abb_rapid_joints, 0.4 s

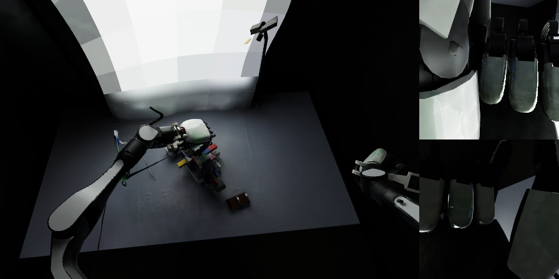R joints -68 -20 54 -56 -25 -16, 264 -602 226, -49 -26 -83, -85 37 39, 29, tips 51 102 65, 57 51 71, 21 75 0, 32 74 -16, 44 72 -32. L joints 12 -83 97 110 -42 -41, 489 10 151, -53 -30 -79, 48 -88 2, 15, tips 37 -92 66, 39 -56 72, 15 -76 5, 31 -74 -7, 46 -73 -20. Camera 135 9 953, 45 -5 -89, -11 -99 0
T_ROB_R: MoveAbsJ [-67.9,-20.3,54.1,-56.0,-25.0,-16.0], vmax, fine, tool0;
T_ROB_R: g_MoveTo 28.7;
T_ROB_R: Set_thumb [51.1,101.8,65.5];
T_ROB_R: Set_index [56.9,50.9,70.9];
T_ROB_R: Set_middle [20.9,75.2,0.1];
T_ROB_R: Set_ring [32.0,74.0,-15.8];
T_ROB_R: Set_little [43.9,72.3,-32.3];
T_ROB_L: MoveAbsJ [11.6,-83.1,96.9,110.5,-42.4,-41.2], vmax, fine, tool0;
T_ROB_L: g_MoveTo 14.7;
T_ROB_L: Set_thumb [37.0,-92.1,65.9];
T_ROB_L: Set_index [38.7,-55.6,71.9];
T_ROB_L: Set_middle [15.4,-75.6,4.7];
T_ROB_L: Set_ring [30.5,-74.4,-7.1];
T_ROB_L: Set_little [45.8,-72.9,-19.7];

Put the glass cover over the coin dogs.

T_ROB_R: g_MoveTo 33.6;
T_ROB_R: Set_thumb [51.1,101.0,65.4];
T_ROB_R: Set_index [56.9,51.1,70.8];
T_ROB_L: MoveAbsJ [13.4,-86.0,104.0,104.7,-47.8,-40.7], vmax, fine, tool0;
T_ROB_L: g_MoveTo 0.0;
T_ROB_L: Set_middle [15.5,-75.6,4.8];
